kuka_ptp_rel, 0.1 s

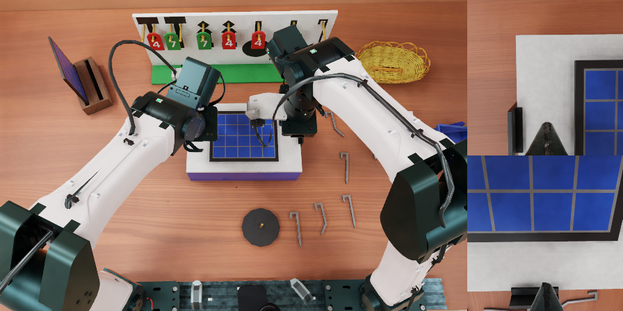R joints 25 113 93 -68 0 -65, 347 -90 118, 3 2 -100, 100 -1 3, 0. L joints -26 96 68 -42 -8 -23, 349 109 125, 38 -3 -93, -2 -100 2, 0. Camera 56 26 795, 32 1 -95, -1 -100 -1

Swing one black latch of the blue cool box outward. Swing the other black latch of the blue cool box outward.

R: PTP_REL {A1 -0.38, A2 -0.37, A3 -0.81, A4 0.55, A5 0.07, A6 -0.61}
L: PTP_REL {A1 0.63, A2 -0.33, A3 -0.63, A4 0.40, A5 0.19, A6 0.62}
